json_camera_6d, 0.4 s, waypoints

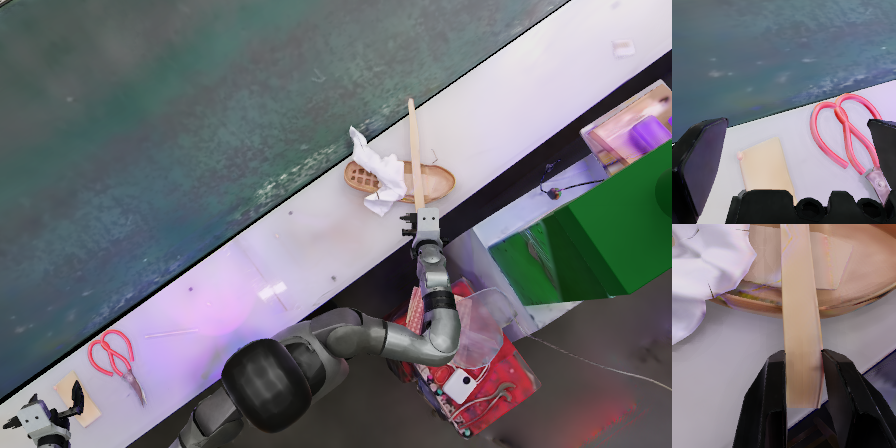R 197 -14 1458, -1 -59 81, 100 -3 -1, 20. L -571 342 1287, -23 -67 71, 96 -29 3, 81. Camera 1468, 0 -15 -99
{"right": {"position": [0.197, -0.014, 1.458], "rotation": [-0.027, -0.806, -0.591, 1.000, -0.030, -0.005], "gripper": 0.020}, "left": {"position": [-0.571, 0.342, 1.287], "rotation": [-0.182, -0.685, -0.706, 0.957, -0.289, 0.033], "gripper": 0.081}}

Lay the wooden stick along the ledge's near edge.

{"right": {"position": [0.186, -0.018, 1.418], "rotation": [-0.059, -0.742, -0.668, 0.996, -0.093, 0.015], "gripper": 0.000}, "left": {"position": [-0.571, 0.342, 1.288], "rotation": [-0.183, -0.686, -0.705, 0.957, -0.289, 0.033], "gripper": 0.081}}
